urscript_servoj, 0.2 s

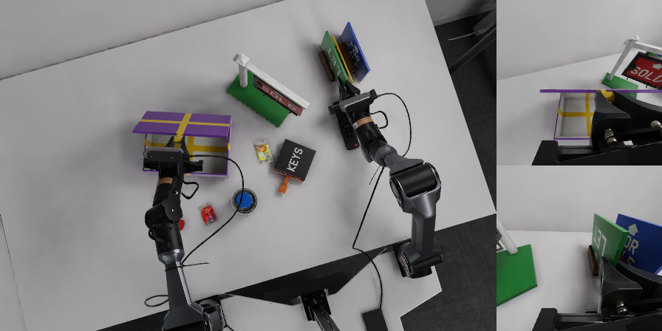R joints 4 125 -53 -1 -57 3, 526 -250 66, 98 9 -20, 10 -100 0, 6. L joints -2 87 -70 -36 26 42, 450 230 245, 78 -27 -56, -33 -95 0, 20. Camera 223 105 1470, 10 -2 -99, -27 -96 -1
servoj([0.0762, 2.1779, -0.9235, -0.0194, -1.0026, 0.0448]) # right
rq_move(240) # right
servoj([-0.0385, 1.5197, -1.2141, -0.6254, 0.4512, 0.7336]) # left
rq_move(204) # left

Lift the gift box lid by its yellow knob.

servoj([0.0751, 2.1792, -0.9285, -0.0274, -1.0039, 0.0436]) # right
rq_move(255) # right
servoj([-0.0692, 1.6019, -1.3438, -0.6005, 0.4268, 0.6806]) # left
rq_move(218) # left
